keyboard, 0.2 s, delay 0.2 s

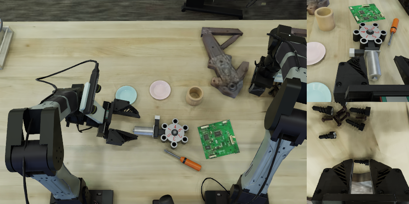R 361 881 421, 0 100 0, -38 0 -93, 30. L -69 806 246, 95 31 -9, -9 -1 -100, 58. Camera 893, -1 93 38, 100 1 0

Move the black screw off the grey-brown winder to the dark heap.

R> r1 x7
